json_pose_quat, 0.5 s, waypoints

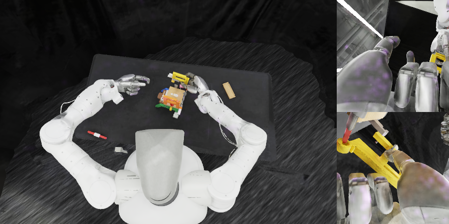R 583 -92 170, 31 86 -41, -94 35 2, 9, tips -39 -87 194, -40 -102 194, -24 -78 98, -3 -82 92, 18 -87 80. L 485 100 333, -30 -92 24, 60 -37 -71, 30, tips -45 74 197, -44 111 197, -25 75 101, -5 78 96, 15 80 86. Camera 42 -27 1288, 30 1 -96, 2 -100 -1
{"right": {"position": [0.583, -0.092, 0.170], "rotation": [0.441, -0.473, 0.693, 0.319], "gripper": 0.009, "thumb": [-0.039, -0.087, 0.194], "index": [-0.040, -0.102, 0.194], "middle": [-0.024, -0.078, 0.098], "ring": [-0.003, -0.082, 0.092], "little": [0.018, -0.087, 0.080]}, "left": {"position": [0.485, 0.100, 0.333], "rotation": [0.173, 0.313, 0.532, -0.768], "gripper": 0.030, "thumb": [-0.045, 0.074, 0.197], "index": [-0.044, 0.111, 0.197], "middle": [-0.025, 0.075, 0.101], "ring": [-0.005, 0.078, 0.096], "little": [0.015, 0.080, 0.086]}}

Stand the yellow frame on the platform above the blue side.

{"right": {"position": [0.577, -0.090, 0.169], "rotation": [0.440, -0.474, 0.693, 0.318], "gripper": 0.000, "thumb": [-0.040, -0.086, 0.194]}, "left": {"gripper": 0.032, "index": [-0.044, 0.110, 0.197], "little": [0.015, 0.081, 0.086]}}
